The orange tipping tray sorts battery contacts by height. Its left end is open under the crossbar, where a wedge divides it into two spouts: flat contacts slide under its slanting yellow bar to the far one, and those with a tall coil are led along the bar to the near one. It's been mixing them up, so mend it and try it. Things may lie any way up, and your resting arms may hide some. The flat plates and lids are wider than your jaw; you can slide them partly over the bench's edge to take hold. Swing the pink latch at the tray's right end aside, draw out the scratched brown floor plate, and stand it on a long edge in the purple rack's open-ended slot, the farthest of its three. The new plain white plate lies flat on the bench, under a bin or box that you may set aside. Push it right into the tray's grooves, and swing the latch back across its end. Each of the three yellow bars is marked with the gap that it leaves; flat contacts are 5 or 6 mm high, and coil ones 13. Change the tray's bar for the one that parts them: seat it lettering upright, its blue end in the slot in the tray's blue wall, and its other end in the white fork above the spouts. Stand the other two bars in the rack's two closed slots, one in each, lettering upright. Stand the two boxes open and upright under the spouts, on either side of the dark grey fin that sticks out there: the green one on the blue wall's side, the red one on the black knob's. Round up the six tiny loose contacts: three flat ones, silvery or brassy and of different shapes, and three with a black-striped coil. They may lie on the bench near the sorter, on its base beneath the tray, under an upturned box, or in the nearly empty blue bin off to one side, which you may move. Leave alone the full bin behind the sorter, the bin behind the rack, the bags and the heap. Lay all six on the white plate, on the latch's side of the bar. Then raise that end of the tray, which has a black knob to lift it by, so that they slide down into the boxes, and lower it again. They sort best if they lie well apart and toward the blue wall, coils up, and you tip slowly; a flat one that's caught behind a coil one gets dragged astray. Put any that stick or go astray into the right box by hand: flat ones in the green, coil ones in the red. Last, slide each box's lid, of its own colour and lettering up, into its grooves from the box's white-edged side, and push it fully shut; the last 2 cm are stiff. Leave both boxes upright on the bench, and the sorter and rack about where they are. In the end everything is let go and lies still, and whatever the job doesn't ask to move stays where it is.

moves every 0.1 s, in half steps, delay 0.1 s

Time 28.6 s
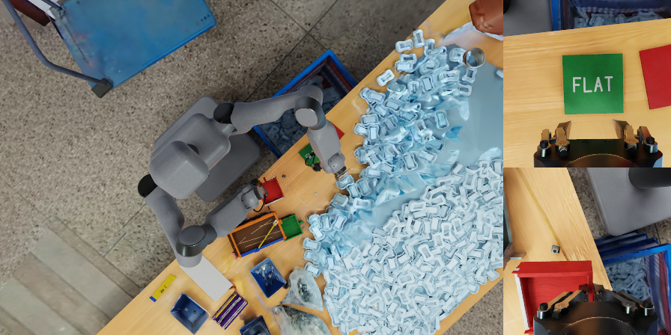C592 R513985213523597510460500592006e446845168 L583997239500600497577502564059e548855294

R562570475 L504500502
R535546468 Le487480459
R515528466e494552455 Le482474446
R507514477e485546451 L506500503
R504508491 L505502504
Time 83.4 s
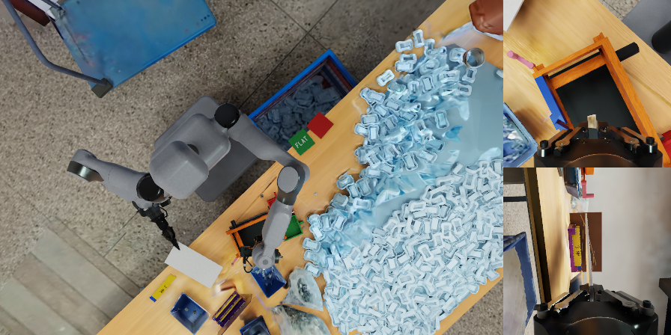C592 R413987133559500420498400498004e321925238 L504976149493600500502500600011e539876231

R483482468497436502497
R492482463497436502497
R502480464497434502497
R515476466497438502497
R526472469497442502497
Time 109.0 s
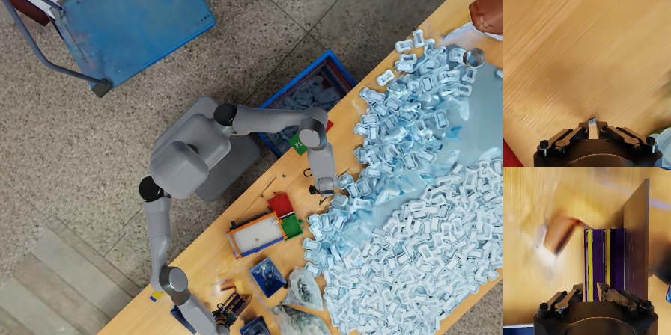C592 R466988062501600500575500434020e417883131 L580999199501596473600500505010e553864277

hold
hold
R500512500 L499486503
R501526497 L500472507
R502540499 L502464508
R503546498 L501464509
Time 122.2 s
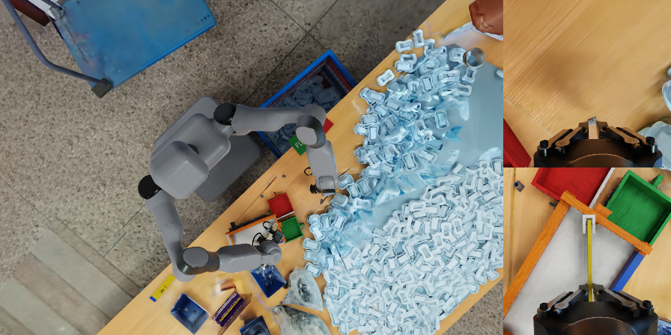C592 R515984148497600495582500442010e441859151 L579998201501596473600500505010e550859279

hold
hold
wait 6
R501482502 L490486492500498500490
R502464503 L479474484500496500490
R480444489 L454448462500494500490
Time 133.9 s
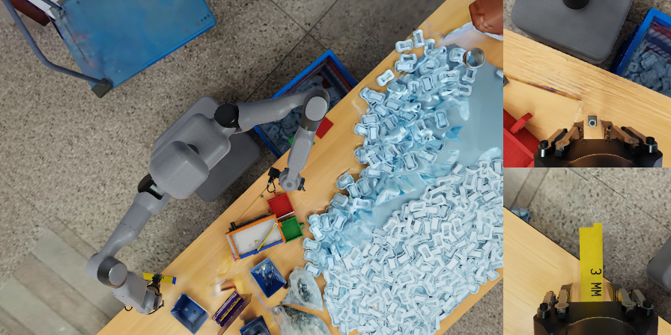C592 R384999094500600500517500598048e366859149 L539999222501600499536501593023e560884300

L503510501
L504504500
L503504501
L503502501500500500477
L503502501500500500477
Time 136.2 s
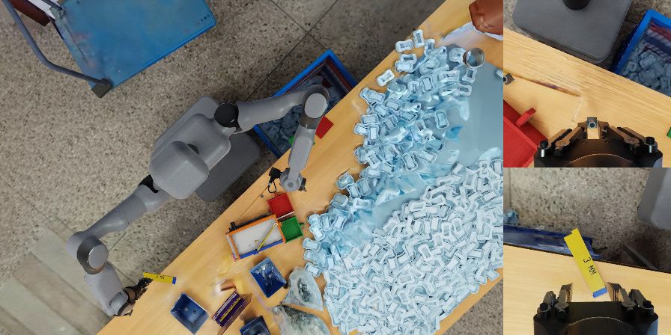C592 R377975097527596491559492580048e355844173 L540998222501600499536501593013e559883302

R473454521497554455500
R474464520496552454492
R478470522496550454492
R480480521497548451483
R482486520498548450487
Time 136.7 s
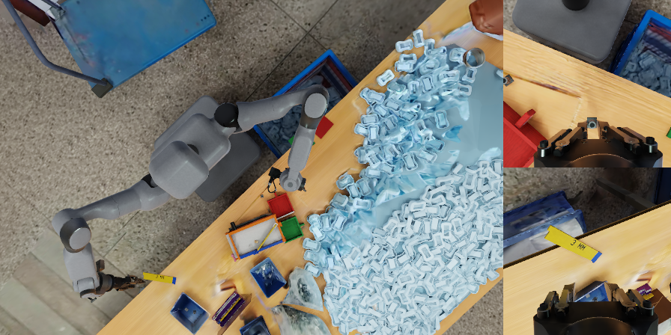C592 R372963101554577467581463546040e343845191 L540998223501600499536501593013e559883302

R482496520500546449488
R483498519499544447494
R485508518500544444500
R488514519501544443500
R492524518501542443500
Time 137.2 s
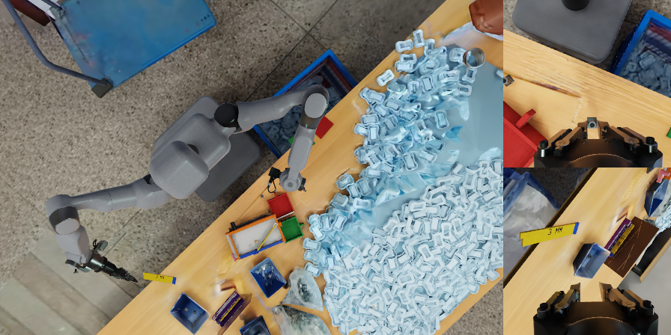C592 R367961104565546440566426515026e332854201 L540998223501600499536501593013e559883302

R494528517503540442500
R498538517505538441500
R498544517506536443500
R506554518508534442500
R509560516508536439500
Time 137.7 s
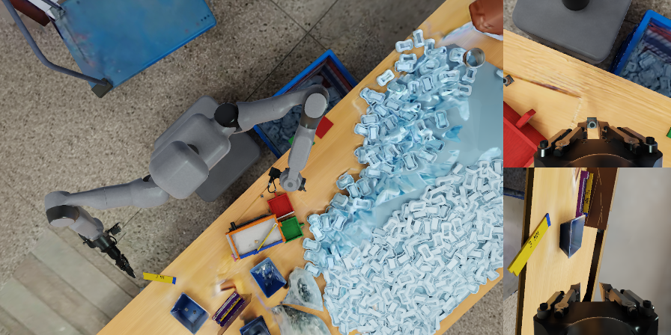C592 R364968107555516418522402496026e322873203 L540998223501600499536501593013e559883302

R518572515511534440500
R525580518513530439500
R528580516514526441500e481626516
R527580514514524445500e485628546
R518556508507518461500
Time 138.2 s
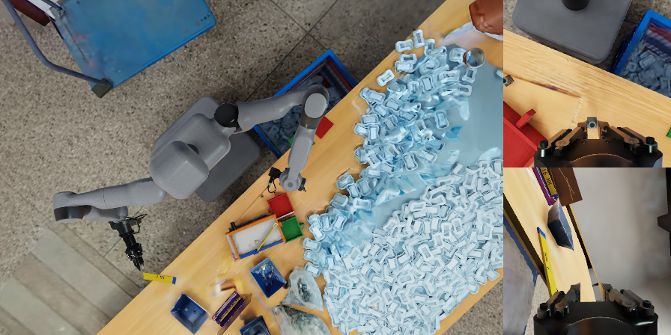C592 R368986111533501406466407487026e316900201 L540998223501600499536501593013e559883302

R516536504505510476500
R505516501503506489500e500532528
R504506502e500514523
hold
R506498499
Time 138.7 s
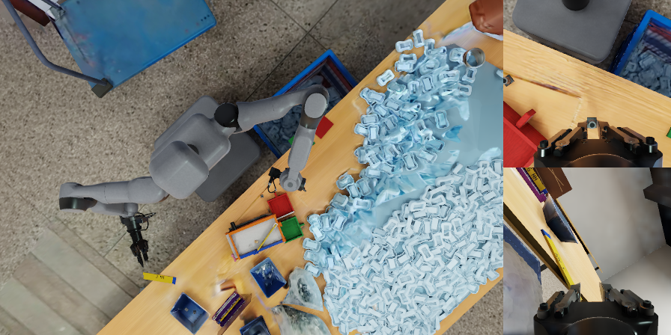C592 R369993112526500403451414487026e315913208 L540998223501600499536501593013e559883302

R506498499
R506498499
R504500500
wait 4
R503486501
R503468501
R502432499
R502406499e497420539
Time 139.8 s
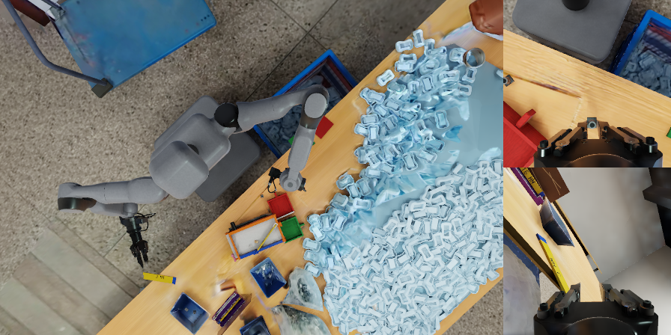C592 R370988111526500403451414487026e315910209 L540998223501600499536501593013e559883302

R503480501e497490527
R501562502
R499578498
R495554499
R497524499e502526511
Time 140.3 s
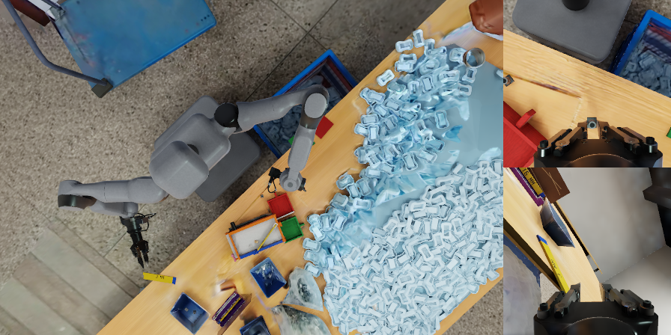C592 R371991112526500403451414487026e315912211 L540998223501600499536501593013e559883302

R497508499e501510513
R496500500
R497498499
hold
R499504494498500508500
R501510490496500516500
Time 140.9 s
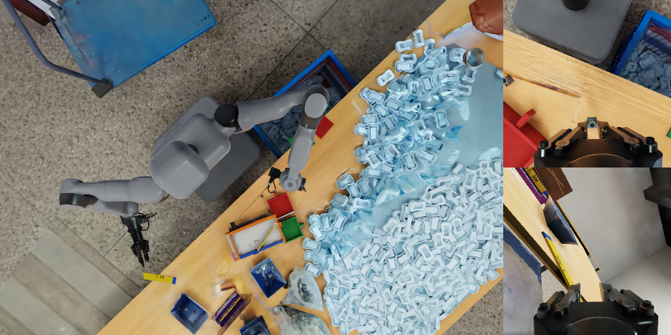C592 R370993111526500403452413487026e315915212 L540998223501600499536501593013e559883302

R505526481491500536500
R506538475486500550500
R505538469485500553500e509544488
R504538467487500552500e510542489
R504524460490500531500
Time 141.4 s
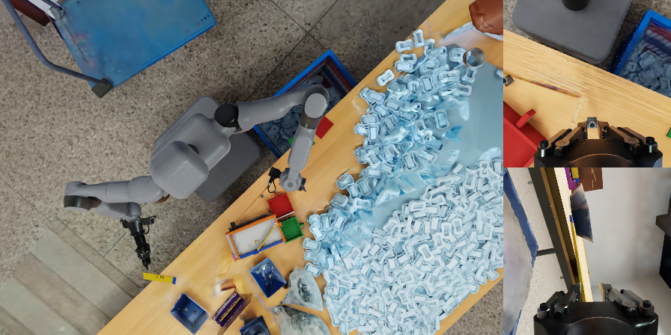C592 R372999106526500404488401497026e317922208 L540998223501600499536501593013e559883302

R510514454496500514500
R511504456499500505500
R509502464
R502502480500500500474
R499500494500500500474
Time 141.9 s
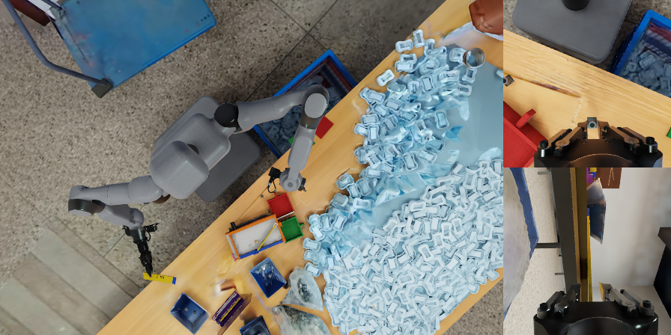C592 R375999096527500404499400500021e318927204 L540998223501600499536501593013e559883302

R497502502500500500484
hold
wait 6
R500482500 L494490485501502497490
R500464500 L487480473501504495490
R505434497500498504496 L472456440502512492490
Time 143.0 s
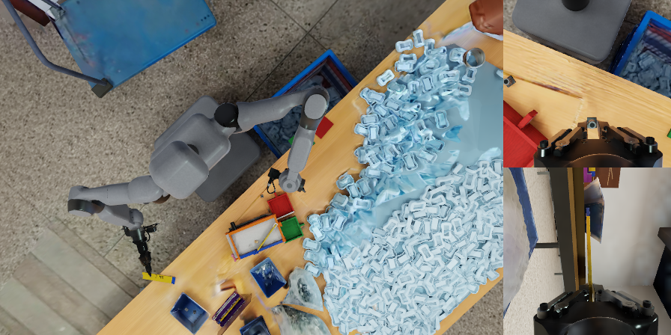C592 R374999096527500404499400500005e318922203 L538996220502600500537499593013e559880295

R510412494501498509496 L461438418503516489490
R524404490500490528496 L457432391501518486490
R535406489499484542496e496384493 L451438385499516487490e465436365
R544408484500480556496e503378498 L447446378499516491490e454442367
R546406480500480563496 L449452374499514494490
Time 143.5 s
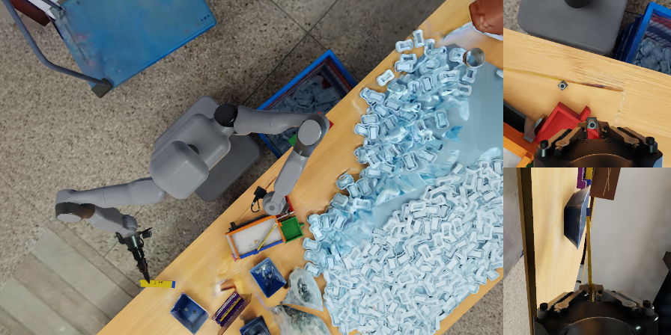C592 R378981094533508406524403500005e316901202 L527983199510599501549494587013e555870272

R555410479498476564496 L447464374496512498490
R560418479498474564496 L441474372497512502490
R565428476497472562496 L439488373498510508490e447502394
R574434475497470562496e528426500 L442498370498506513490e446516397
R578446475497468562496e527442491 L455514387500502512490
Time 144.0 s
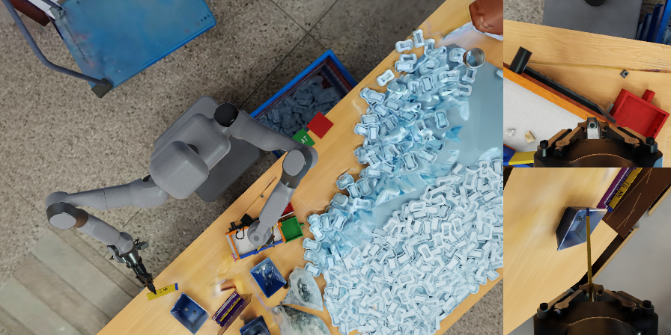C592 R391962087542530414573433512005e322873201 L511976168508600499559496581013e543867244

R582448473496468560496 L460526405500502512490
R586460473498466559496 L475542443500500507490
R589464471498464559496 L490550471
R591472470497462558496 L499550491
R593476469497462555496 L500544496e511540491
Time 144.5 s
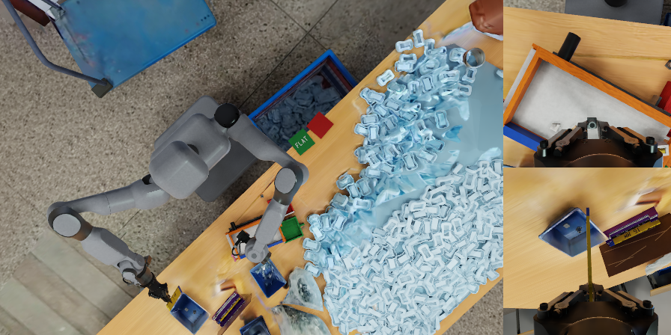C592 R411953081543555428590481539005e329863192 L504984153502600499560500580013e537875230

R593486469497460555496 L501524497501500502514e512534497
R593492469497460555496e542518394 L497510499500500504512
R585500471499464549496e552516395 L501500497498498501509
R578504475500466544496
R567510479502468538496
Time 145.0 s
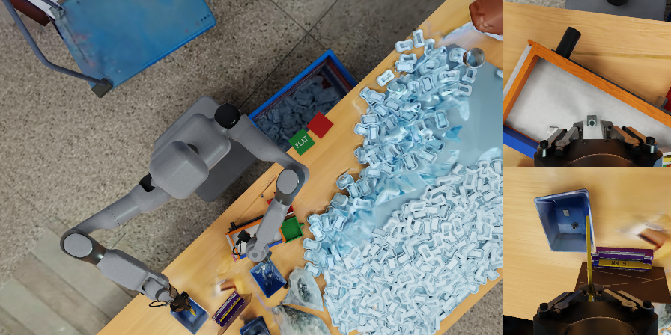C592 R432952075533574442569523569005e340865169 L504988152501600499560500580023e539880229

R562512482501472534496e589454438
R564522483502468538496e635402449
R571528483502460547496 Le505514501
R569540483504456551496 Le507516500
R566544482504456551496e701434475
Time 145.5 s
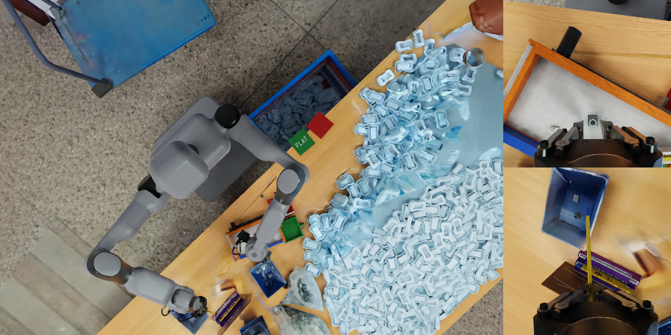C592 R448957071520586453530541586005e369853154 L504988152501600499560500580023e539880229

R563548484506454550496e706454488
R554552485504452551496
R543562486508454549496
R543564491511452547496
R541566490511452547496e637554492
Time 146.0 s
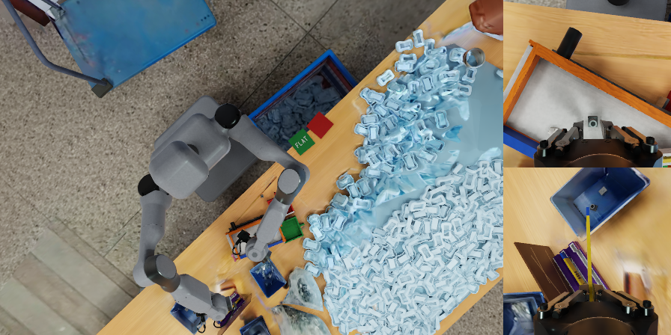C592 R463970069497593463472535590005e414848150 L504988152501600499560500580023e540881229

R533572492513452546496e622568491
R526574494514452543496
R523570491513456539496
R516548495509470527496
R511528496504484514496e515540486
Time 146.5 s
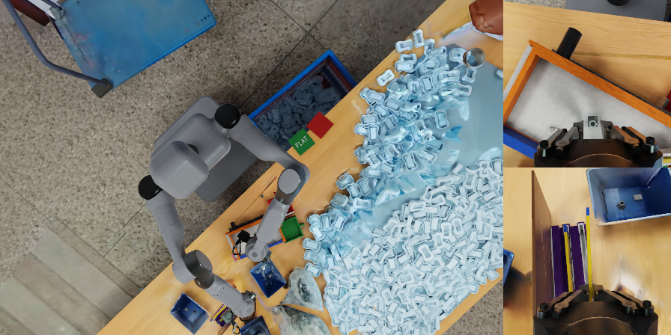C592 R470987068475592469429505571005e441864148 L504988152501600499560500580023e540881229

R506512494501492506496e493522483
R506512503504496502496
R504506502
R503502501
hold
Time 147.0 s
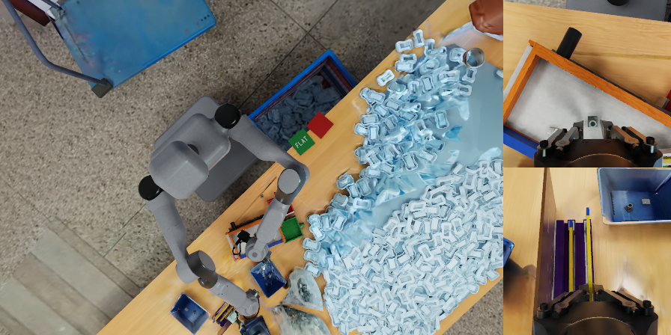C592 R471990067472591468425500566005e443870146 L504988152501600499560500580023e540881229

R504502502
R504502502
R504502502
R502504503
R502504503
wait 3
R501512502 L500484500
R503520501500502500496 L500468500
R500528500 L503442510497506499500
R502528499e488520484 L505426525495512499500
R502526499e484520481 L511442566488528495500
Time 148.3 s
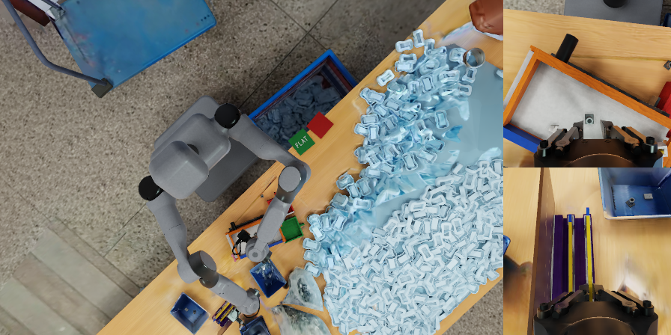C592 R471994067471590469425499566005e444872145 L505981154501600498562501579023e541878234

R503526501 L515466600485542495500
R502512499499500498514 L512502627487548494500e552466625
R502504499499500498510 L511522626485546490500e547482623
R500500500500500500507 L510548627487544489500
Re485504490 L507562621489542490500
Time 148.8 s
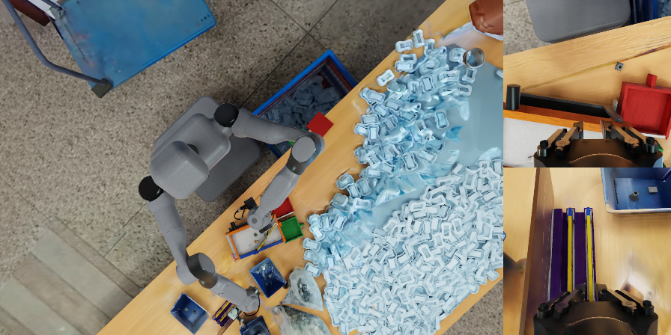C592 R472998068472591468425500566013e442875143 L511978177506598482586504552023e553871259

Re482504490 L501572608493536492500
L499576593494530494500
L497558567498520497500
L494540545502512499500
L497518518
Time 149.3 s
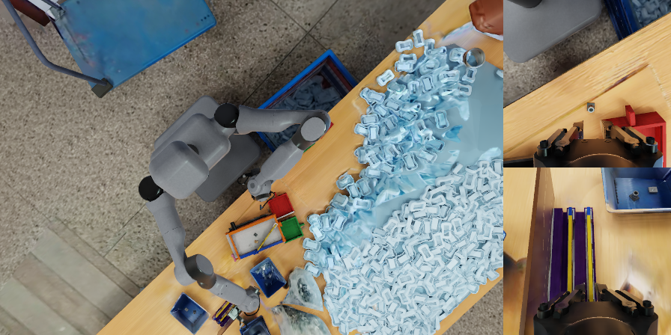C592 R472998068472591468425500566014e440876141 L513992197507596473596500527023e560879278

L496508509
hold
hold
R506484506 L499512498
R509470511 L498524497
R493452509502500496500 L502538492
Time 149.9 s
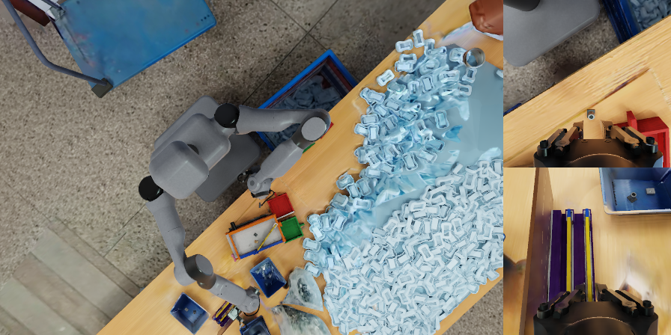C592 R472996068471590468425500567014e438875141 L512995199507596473597500526023e560881279

R471446506508500493500 L503546489
R425456486513500487500e403456481 L504542491
R393472472517498485500e377470473 L503532494
R375488469520500483514 L502518496
R379494472520500483514 L502510499
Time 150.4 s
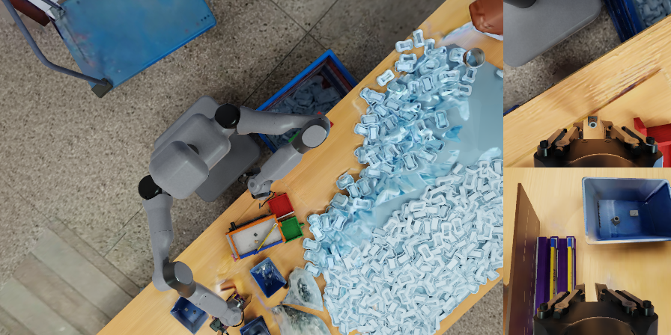C592 R456986065481596478425500566015e420867138 L513999197507596474597500526023e561886274

R374502467520502483510 L502504499
R376508464519502482500 L501504497
R384516461516502484500 L501504497500500500476
R393522463515502486500 L502502499500500500476
R425520475511500491500 L503500498500500500486
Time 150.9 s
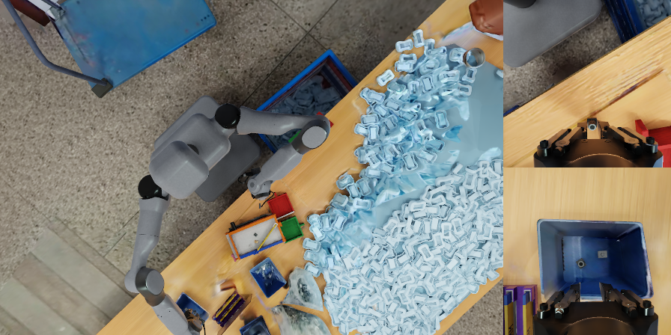C592 R426989057496600496424499565027e396872134 L513999197507596474597500525013e561886273

R450512478506502494500 L503500498500500500488
R486502492 L503500498500500500488
R495500496e488506500 L503500498500500500488
hold
hold
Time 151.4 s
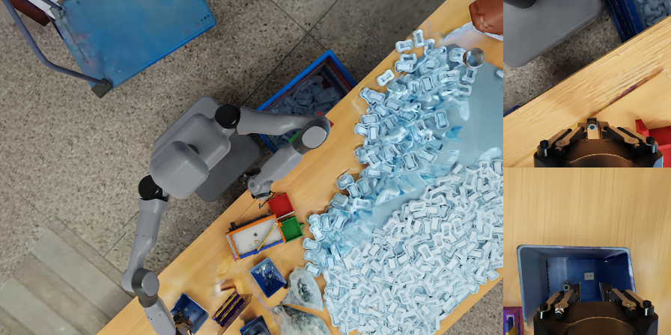C592 R417991054499600500425499566027e391878132 L513999196506596474597500525013e561886273

hold
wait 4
L499484505
L496466509
L486434485498498501490
L477410458
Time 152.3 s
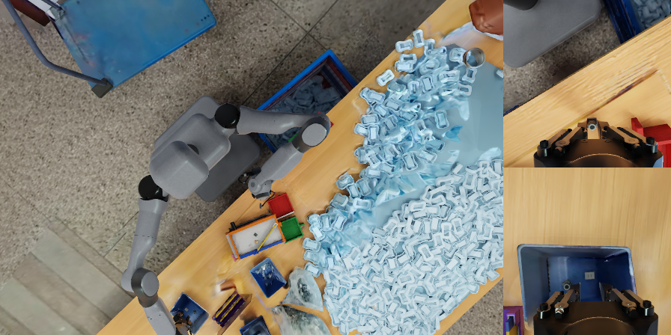C592 R417991054500600501425499566027e391878132 L513999197506597475596501526013e560883274

L471404419496496498490
L470410397498494497490
L465424381497492499490
L464434375496492498490
L462456372496490498490
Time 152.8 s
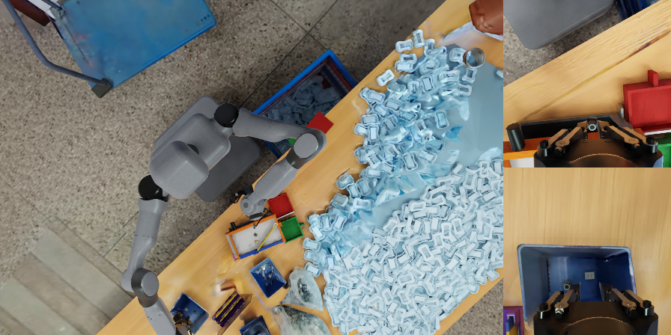C592 R417991054500600501425499566027e391878132 L504980177507597475595501532013e553872258

L457472368497490499490
L464502387500490500490
L470524406500492500490
L484544445
L494552474e501556469
